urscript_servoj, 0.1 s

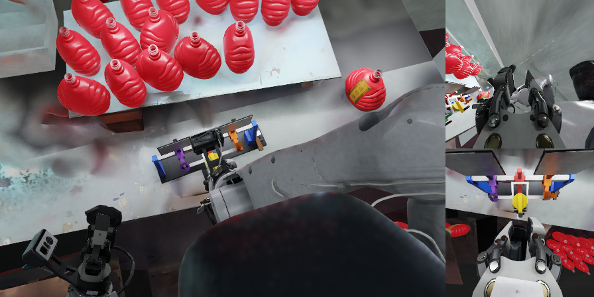R joints -132 93 132 -117 110 36 -24, 373 -18 213, 48 4 -87, 10 -99 1, 28. L joints 110 -14 -61 -130 12 -48 62, 298 211 424, 69 -43 58, -62 4 78, 18. Camera 163 35 1042, 31 -8 -95, -26 -97 0
servoj([-2.3088, 1.6289, 2.2981, -2.0433, 1.9152, 0.6248, -0.4118]) # right
rq_move(196) # right
servoj([1.9237, -0.2396, -1.0611, -2.2671, 0.2094, -0.8346, 1.0773]) # left
rq_move(217) # left

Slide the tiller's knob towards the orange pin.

servoj([-2.3440, 1.6418, 2.2749, -2.0113, 1.8926, 0.6126, -0.4069]) # right
rq_move(194) # right
rq_move(214) # left
